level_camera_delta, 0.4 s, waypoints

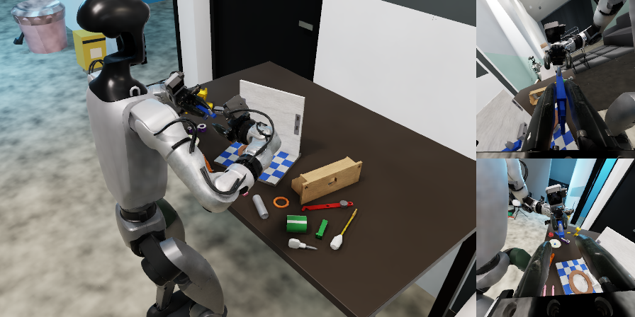R -38 564 917, -60 17 79, 69 -39 61, 38. L -91 577 984, 65 -4 -76, -69 40 -61, 11. Camera 783, 0 60 80, 100 0 0

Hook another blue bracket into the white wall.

R479508528501501501499 L500500500500500500489
